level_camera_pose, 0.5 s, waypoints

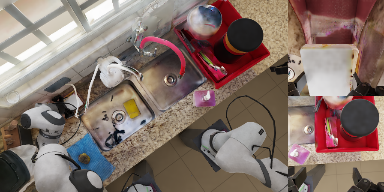R 563 752 254, -13 97 22, 86 0 50, 88. L -452 1159 133, 19 93 32, -59 -16 79, 86. Camera 1214, 0 99 16, 100 0 0
R641688314487597522586500550088 L387790283519593532441484579086

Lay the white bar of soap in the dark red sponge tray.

R641688314487597522586500551088 L385795285516594530441485579070
